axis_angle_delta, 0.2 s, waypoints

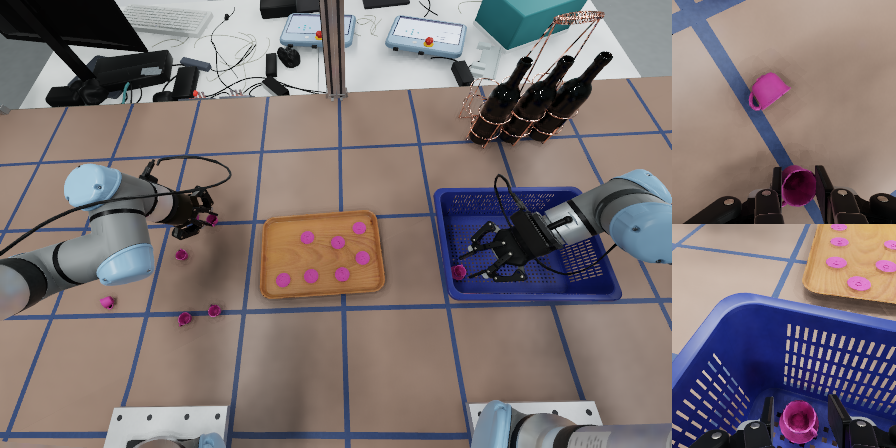R 392 -293 59, -21 71 -68, 96 28 0, 43. L 551 346 39, 26 -14 -96, 84 -46 29, 28. Camera 225 -13 697, 41 3 -91, -2 -100 -5

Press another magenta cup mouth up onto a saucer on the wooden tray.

right position: 0.3 -0.5 1.2; rotation: -0.53 -0.85 -0.05 0.3; gripper: 4.4
left position: 0.0 0.0 1.2; rotation: 0.55 -0.79 -0.28 0.2; gripper: 1.9
